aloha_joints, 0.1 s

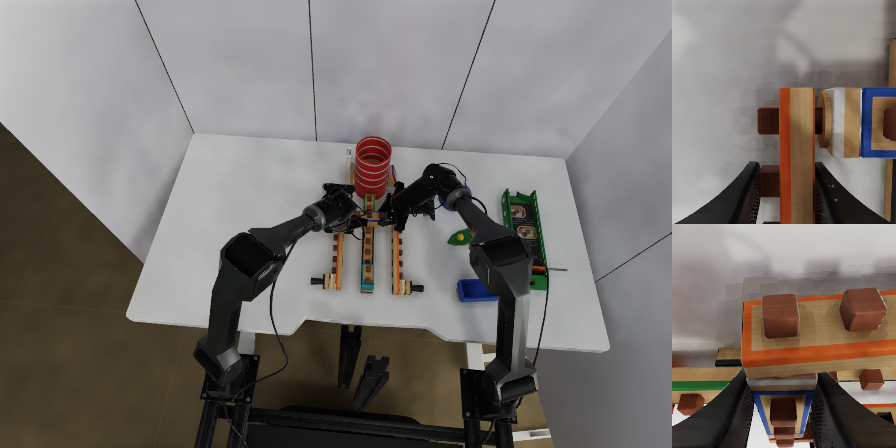R joints 20 127 -103 32 62 97, 419 -45 45, -1 51 -86, -100 0 1, 31. L joints -37 116 -86 15 53 -45, 381 74 35, 26 1 -97, 1 -100 -1, 27. Camera -149 49 993, 49 3 -87, 7 -100 1
[-0.642, 2.022, -1.508, 0.258, 0.930, -0.786, 0.27, 0.345, 2.223, -1.790, 0.555, 1.084, 1.690, 0.31]

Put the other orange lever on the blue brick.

[-0.669, 2.047, -1.553, 0.247, 0.941, -0.789, 0.00, 0.368, 2.238, -1.814, 0.547, 1.084, 1.724, 0.00]
